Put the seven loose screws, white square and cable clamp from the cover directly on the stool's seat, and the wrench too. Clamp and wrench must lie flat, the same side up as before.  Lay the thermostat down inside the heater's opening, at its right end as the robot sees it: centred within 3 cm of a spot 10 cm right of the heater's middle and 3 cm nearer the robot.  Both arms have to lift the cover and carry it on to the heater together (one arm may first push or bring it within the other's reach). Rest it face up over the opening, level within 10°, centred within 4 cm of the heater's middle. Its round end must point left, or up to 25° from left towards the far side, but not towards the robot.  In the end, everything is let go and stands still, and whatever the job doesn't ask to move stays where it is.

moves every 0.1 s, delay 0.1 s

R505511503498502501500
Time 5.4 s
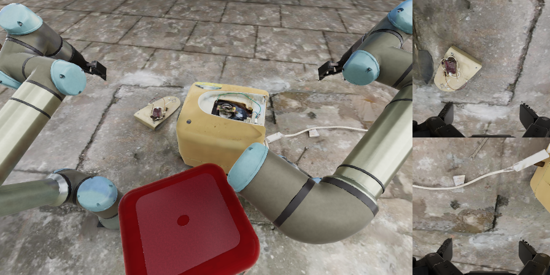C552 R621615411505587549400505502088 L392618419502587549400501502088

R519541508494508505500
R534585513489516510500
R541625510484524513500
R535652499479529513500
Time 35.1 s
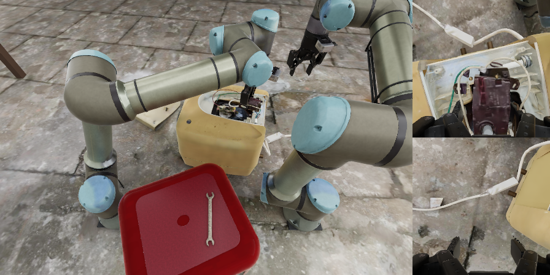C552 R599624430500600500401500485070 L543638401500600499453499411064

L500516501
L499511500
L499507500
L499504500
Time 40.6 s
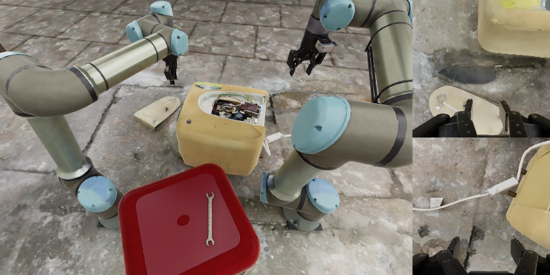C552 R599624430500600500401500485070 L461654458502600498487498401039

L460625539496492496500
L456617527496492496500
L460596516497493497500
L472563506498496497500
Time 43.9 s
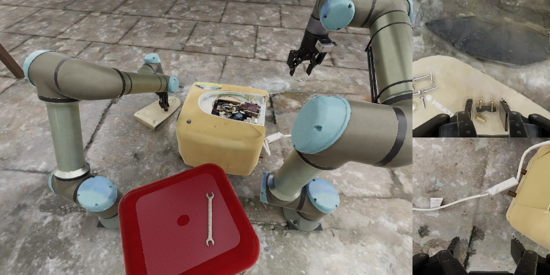C552 R599624430500600500401500485070 L441711472509599492499492400039

L500502499
L500502499
L500502499
L501502500
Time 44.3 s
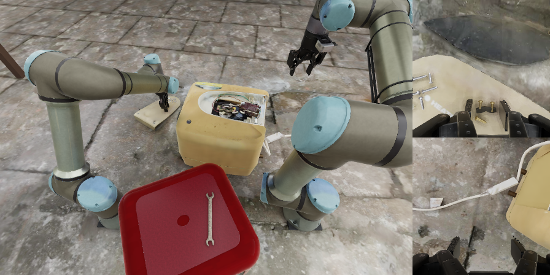C552 R599624430500600500401500485070 L441711472509599492499492400039

L500502500
L500502500
L500500500
hold
L500499499
hold
L500499499500500500461
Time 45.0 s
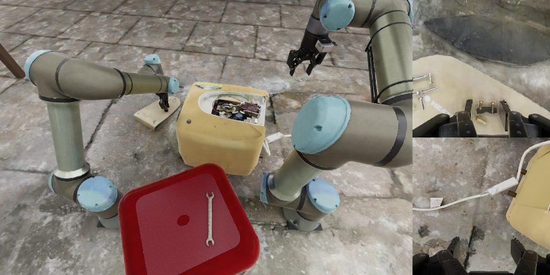C552 R599624430500600500401500485070 L441712472509599492499492400039

L500499499500500500461
L500499500500500500462
L500499500500500500473
L500499500500500500473
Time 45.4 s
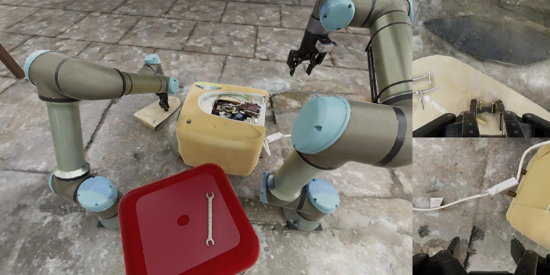C552 R599624430500600500401500485070 L441712472509599492499492400027

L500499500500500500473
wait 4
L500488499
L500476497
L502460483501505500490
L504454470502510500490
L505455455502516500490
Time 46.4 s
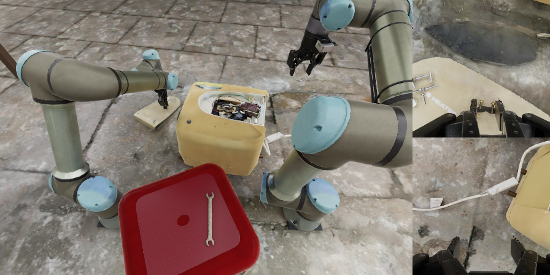C552 R599624430500600500401500485070 L441703468508599492496492400023

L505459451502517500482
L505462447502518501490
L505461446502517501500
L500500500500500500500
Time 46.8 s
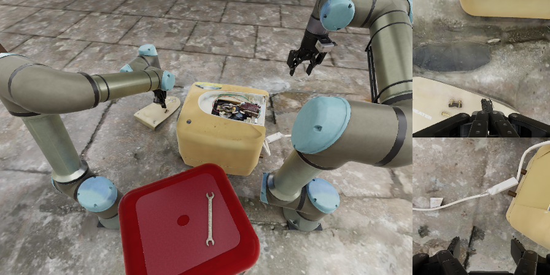C552 R599624430500600500401500485070 L443688450506600493475494403000

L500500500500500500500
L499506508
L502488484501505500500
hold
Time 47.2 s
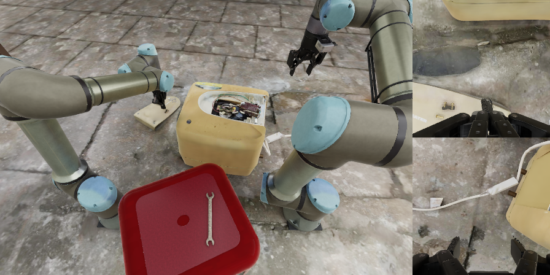C552 R599624430500600500401500485070 L443686448505600493472495404000

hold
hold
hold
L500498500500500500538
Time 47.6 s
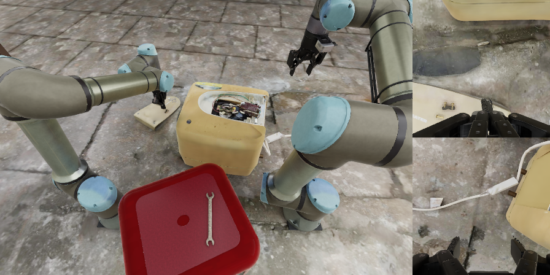C552 R599624430500600500401500485070 L443686448505600493472495404000

L500496500500500500538
L500494500500500500537
L500493501500500500525
L500495501500500500512
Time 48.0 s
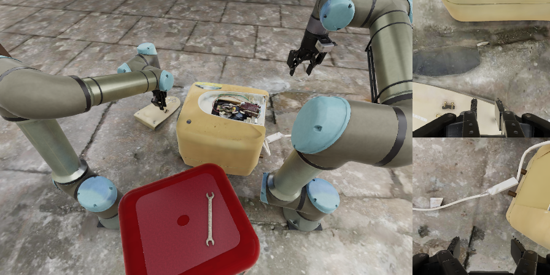C552 R599624430500600500401500485070 L443685447505600493472495404032

L500498501
hold
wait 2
L501513513
L500545541498499498500
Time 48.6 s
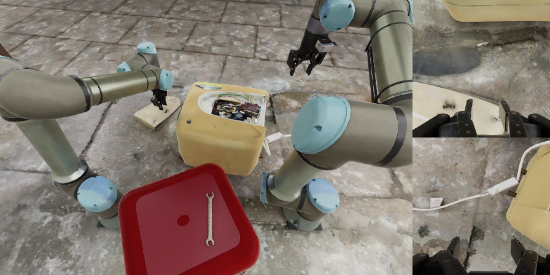C552 R599624430500600500401500485070 L443684448505600493473495404038

L495578564497498497500
L492578558496498497500
L494545530
L498514508
